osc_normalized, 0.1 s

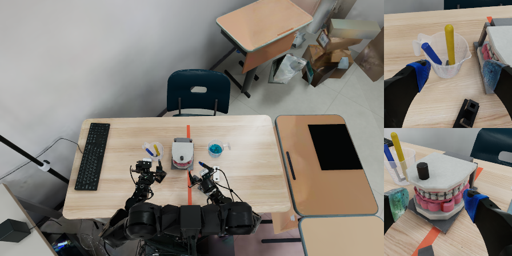R 310 -26 129, 85 52 -9, 52 -86 -1, 59. L 334 185 161, 91 -12 -40, -13 -99 0, 59. Camera -113 7 1295, 49 -2 -87, -2 -100 1

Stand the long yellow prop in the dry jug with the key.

[-0.028, -0.089, 0.028, -0.018, 0.037, -0.031, -0.31, -0.075, 0.010, 0.029, -0.007, -0.003, -0.062, -0.31]
